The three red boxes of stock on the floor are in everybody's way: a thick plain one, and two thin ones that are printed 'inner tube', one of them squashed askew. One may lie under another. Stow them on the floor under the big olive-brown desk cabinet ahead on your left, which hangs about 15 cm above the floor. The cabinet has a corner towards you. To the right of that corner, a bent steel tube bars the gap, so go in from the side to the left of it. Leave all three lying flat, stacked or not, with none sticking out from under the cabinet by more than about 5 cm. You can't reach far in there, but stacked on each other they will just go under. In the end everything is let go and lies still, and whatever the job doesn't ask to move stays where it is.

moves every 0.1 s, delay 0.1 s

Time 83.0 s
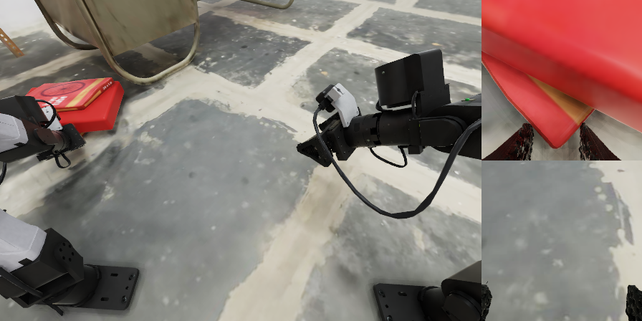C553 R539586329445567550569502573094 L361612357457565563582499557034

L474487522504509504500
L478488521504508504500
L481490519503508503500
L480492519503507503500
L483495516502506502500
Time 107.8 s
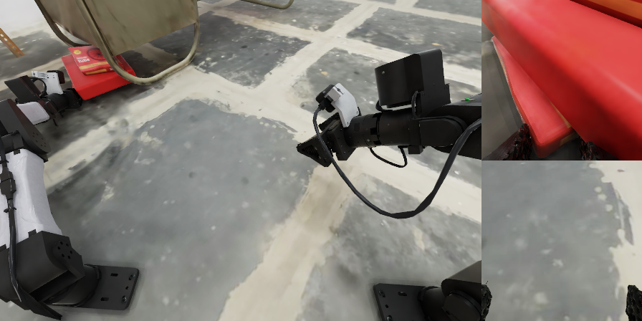C553 R539586329445567550569502573094 L336612423499530595600500501035

L503503498497500498500
L502503498497500498500
L502503498497500498500
L502503498497500498500
L502503498497500497500
L502503498497500497500
L502503498497500498500
L502503498497500498500
L504504501496500497500
L506504503496499497500
L510503507496498498500
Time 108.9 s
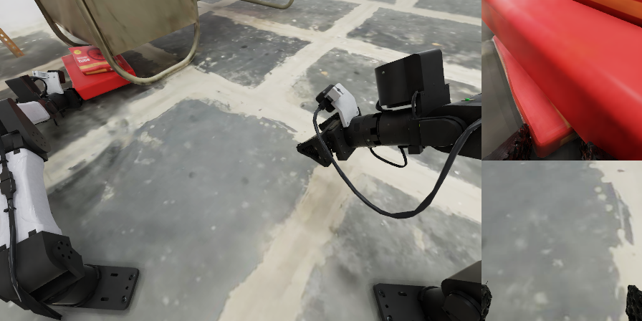C553 R539586329445567550569502573094 L336612423498531595600500502035

L513504509496498498500
L517504512497498497500
L520503514497498497500
L523503516498497497500
L524503517498496497500
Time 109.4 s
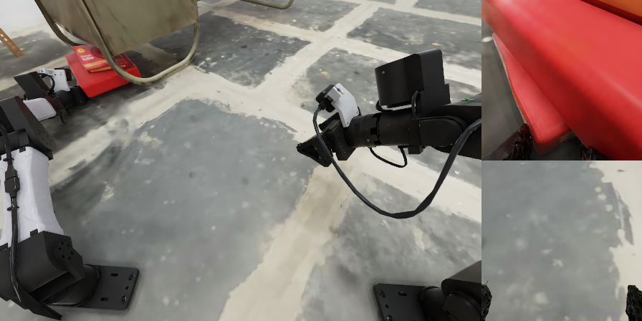C553 R539586329445567550569502573094 L341613428495533594600501505035

L526502518499494497500
L527500519500493497500
L528500519500491498500
L526500518500491499500
L518500513501492499500
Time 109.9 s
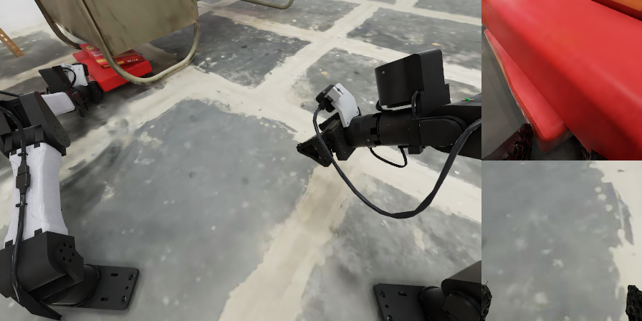C553 R539586329445567550569502573094 L353613435488535593599500512035

L513499510501493499500
L508499508501494499500
L503499507502494499500
L502499506502495499500
L503499506502496499500
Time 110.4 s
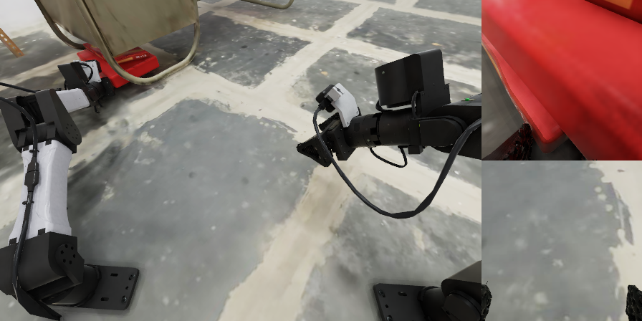C553 R539586329445567550569502573094 L359613439482536592598500519035

L505499506502497499500
L505499506502497499500
L505499506503498499500
L506498505503498499500
L504499504503499499500
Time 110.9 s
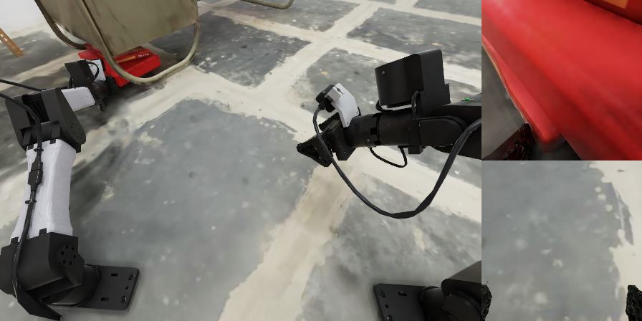C553 R539586329445567550569502573094 L362613440479536591598501522035

L501499503503499499500
L499499503503500499500
L497499502503500499500
L497499502503500499500
L497499502503500499500
L497499502503500499500
L497499502503500499500
L497499502503500499500
L497498502503500499500
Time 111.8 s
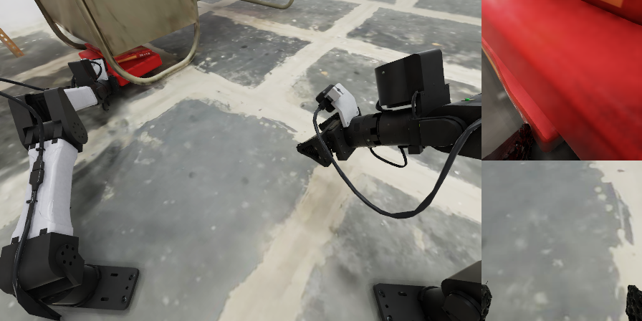C553 R539586329445567550569502573094 L363613440479536591597501523035

L497499502
L498498502
L498499501
L498499501
L498499501
L498498501
L495498489
L493497477
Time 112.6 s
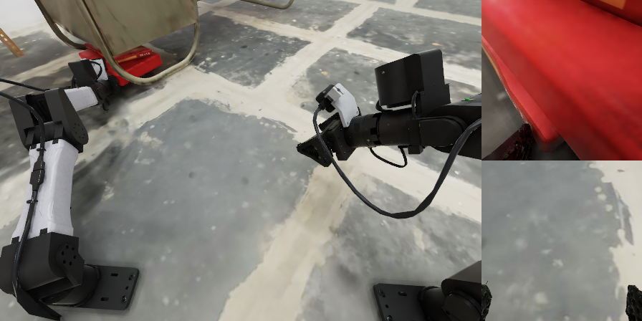C553 R539586329445567550569502573094 L363613440479535591597500523035

L490496465501500500505
L485495458500499500505
L476489454501497500513
L473484451502496501510
L467482456503495501506
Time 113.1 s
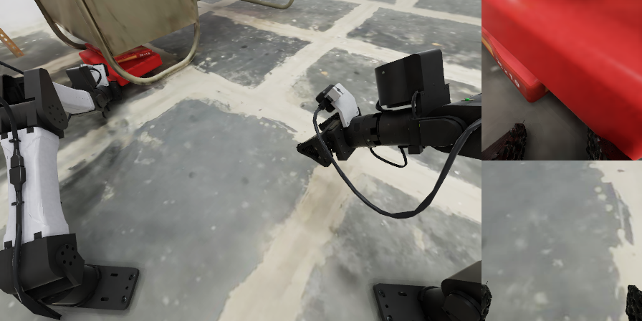C553 R539586329445567550569502573094 L370613428485535592599499516048

L462474455505494501516
L462467455506494502515
L465462454507494502508
L465455455509494503515
L467449457510494504515
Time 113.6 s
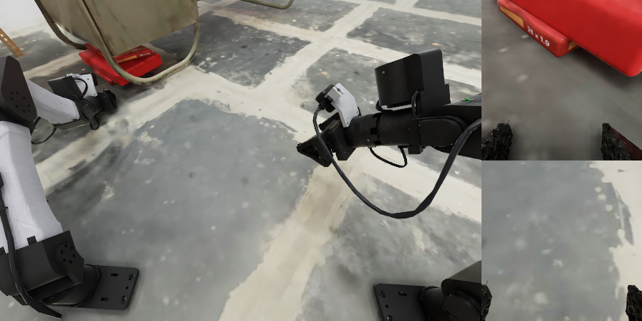C553 R539586329445567550569502573094 L366613412485537592598497517071

L469444460512495505508
L470443472512495506500
L472441478514496507515
L473443480513496507515
L475447478512496507508
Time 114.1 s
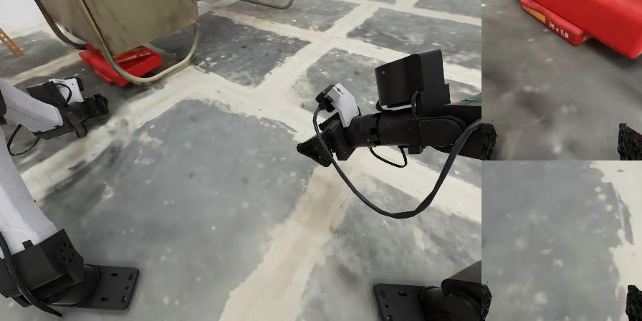C553 R539586329445567550569502573094 L363608401485535593598495518092

L474449479511495507500
L474450481511495507500
L475452483511495507500
L475454484511495507500
L475455484510495507500
